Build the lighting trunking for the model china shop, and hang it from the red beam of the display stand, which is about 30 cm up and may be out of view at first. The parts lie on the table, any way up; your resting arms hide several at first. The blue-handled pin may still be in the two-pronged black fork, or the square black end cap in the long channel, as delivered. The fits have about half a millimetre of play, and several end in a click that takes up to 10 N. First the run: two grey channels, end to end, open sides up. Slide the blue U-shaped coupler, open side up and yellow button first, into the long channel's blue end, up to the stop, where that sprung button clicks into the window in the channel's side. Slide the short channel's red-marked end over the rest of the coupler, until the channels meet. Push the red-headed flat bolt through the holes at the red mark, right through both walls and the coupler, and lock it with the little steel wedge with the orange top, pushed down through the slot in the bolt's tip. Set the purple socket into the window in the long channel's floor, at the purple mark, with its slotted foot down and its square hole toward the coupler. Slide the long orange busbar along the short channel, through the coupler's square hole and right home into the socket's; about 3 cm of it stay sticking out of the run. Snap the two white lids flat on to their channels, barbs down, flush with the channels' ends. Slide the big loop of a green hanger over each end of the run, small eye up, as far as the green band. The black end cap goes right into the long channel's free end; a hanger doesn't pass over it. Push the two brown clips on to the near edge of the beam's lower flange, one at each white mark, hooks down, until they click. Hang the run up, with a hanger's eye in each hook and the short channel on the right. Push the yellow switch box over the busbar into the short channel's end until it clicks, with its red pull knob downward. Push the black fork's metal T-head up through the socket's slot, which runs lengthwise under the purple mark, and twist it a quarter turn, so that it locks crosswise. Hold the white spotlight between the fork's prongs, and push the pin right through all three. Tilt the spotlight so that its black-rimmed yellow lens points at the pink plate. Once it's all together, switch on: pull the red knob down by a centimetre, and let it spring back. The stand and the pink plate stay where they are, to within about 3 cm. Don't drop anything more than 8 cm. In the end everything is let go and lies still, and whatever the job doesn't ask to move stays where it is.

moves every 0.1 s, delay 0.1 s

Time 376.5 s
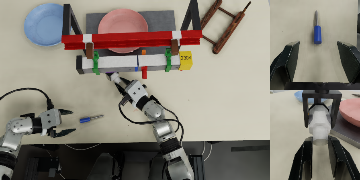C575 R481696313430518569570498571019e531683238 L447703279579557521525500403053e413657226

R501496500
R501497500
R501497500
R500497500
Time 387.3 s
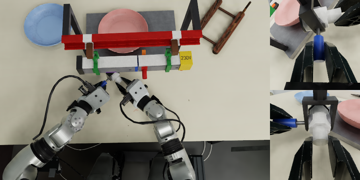C575 R482695313430518569570500571020e532683238 L472693310542543580564549440014e423667239

L506499507
L506499507
L503499505
L502499503
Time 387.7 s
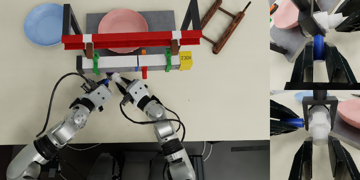C575 R482695313430518569570500571020e532683238 L474693312542543580564548440014e424668241

L502499502
L502499502
L502499502
L502499503
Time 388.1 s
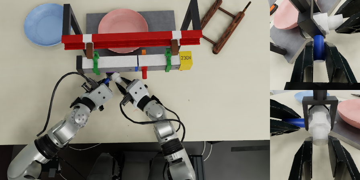C575 R482695313430518569570500571020e532683238 L474693312542543580564549440014e425668241

L502499503
L502499503
L502499502
L502499503
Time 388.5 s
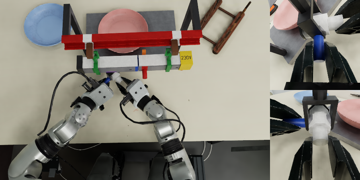C575 R482695313431518570571500571020e532683238 L474694313542543580564548440014e425668242

L502499502
L501499502
hold
hold
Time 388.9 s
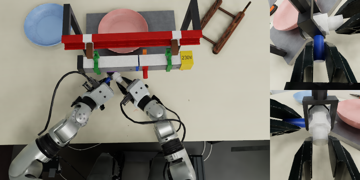C575 R483695313431519570571500570020e532683238 L475694313542543580563549440014e425668242

hold
R498501499
R498501499
hold
L500500501501501500490
L500500501502501500490
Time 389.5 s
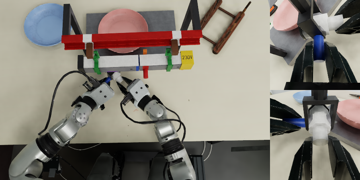C575 R483695313431518570571500570020e532683238 L475693313542544579563549440014e425668242

L502498501502501499490
R498500499 L503497500502501499490
R498500499 L504496500502501498490
R498500499 L505494501503501498490
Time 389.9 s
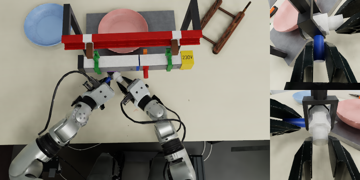C575 R483695313431518570571500570020e532683238 L475693313543543580562550440014e426668242

R498500499 L506493501503502497490
R498500499 L508491501503502497490
R498500499 L509490501503502497490
R498500498 L510489501503503496490
